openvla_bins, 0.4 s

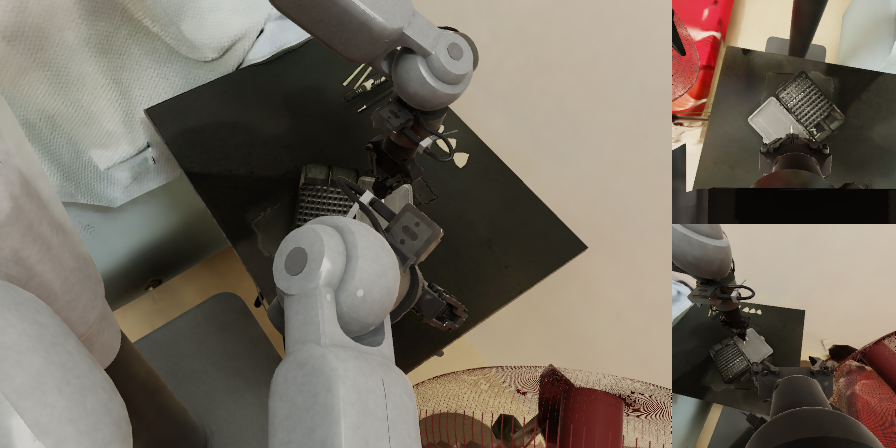R 116 76 744, 37 10 92, 71 61 -35, 89. L 68 -39 961, -19 56 81, -69 -66 29, 3. Camera 850, 1 -52 -86

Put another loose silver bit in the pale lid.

128 128 128 128 128 128 255 132 139 140 119 148 149 2
